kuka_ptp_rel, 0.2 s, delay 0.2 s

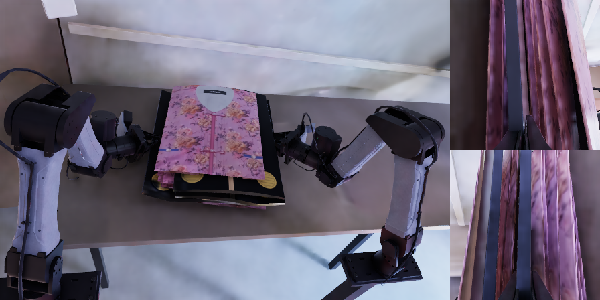R joints 23 119 36 70 -17 75, 409 -172 69, 74 63 -22, -4 -28 -96, 9. L joints -15 122 43 58 42 -64, 405 174 52, 49 -83 -26, -5 -32 94, 4. Camera -256 190 755, 65 -22 -73, -14 -97 17

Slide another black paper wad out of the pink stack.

R: PTP_REL {A1 -0.03, A2 0.17, A3 0.00, A4 0.37, A5 -0.06, A6 -0.13}
R: GRIP(0.0)
L: PTP_REL {A1 -0.03, A2 -0.17, A3 0.08, A4 -0.47, A5 -0.07, A6 0.10}
L: GRIP(0.0)
